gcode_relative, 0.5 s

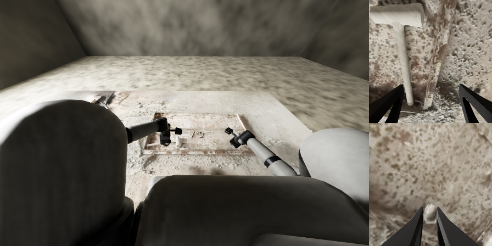R 510 -310 59, 34 1 -94, 58 -79 20, 17. L 475 188 137, 1 0 -100, -99 -17 -1, 70. Base. Camera 65 59 743, 69 1 -72, 1 -100 0

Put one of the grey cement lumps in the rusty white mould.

T1 G91 G1 X49.3 Y35.4 Z-29.0 A1.8 B-5.3 C-3.3 S0.0
T2 G91 G1 X0.0 Y0.0 Z0.0 A0.0 B0.0 C0.0 S69.9
